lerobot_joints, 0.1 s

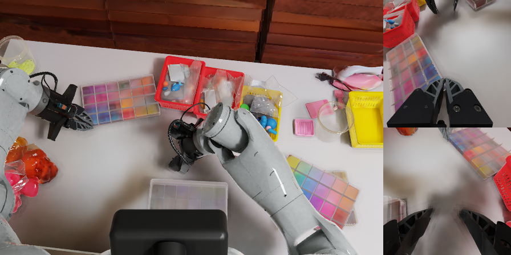R joints -69 -73 55 -93 -24 49 63, 414 12 17, 17 48 -86, 94 -34 0, 62. L joints 41 -54 -45 -42 6 -35 -78, 497 249 17, 3 -57 -82, -91 33 -26, 0. Camera -64 -26 1059, 47 0 -88, 0 -100 0
{"right_j1.pos": -69.1, "right_j2.pos": -72.5, "right_j3.pos": 54.9, "right_j4.pos": -92.8, "right_j5.pos": -23.6, "right_j6.pos": 49.4, "right_j7.pos": 62.5, "right_grip.pos": 78, "left_j1.pos": 40.6, "left_j2.pos": -53.6, "left_j3.pos": -45.5, "left_j4.pos": -42.2, "left_j5.pos": 6.4, "left_j6.pos": -34.6, "left_j7.pos": -77.9, "left_grip.pos": 0}

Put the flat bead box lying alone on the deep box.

{"right_j1.pos": -69.1, "right_j2.pos": -72.6, "right_j3.pos": 54.9, "right_j4.pos": -92.8, "right_j5.pos": -23.6, "right_j6.pos": 49.4, "right_j7.pos": 62.5, "right_grip.pos": 79, "left_j1.pos": 41.1, "left_j2.pos": -50.8, "left_j3.pos": -46.5, "left_j4.pos": -47.7, "left_j5.pos": 4.3, "left_j6.pos": -31.2, "left_j7.pos": -80.3, "left_grip.pos": 0}
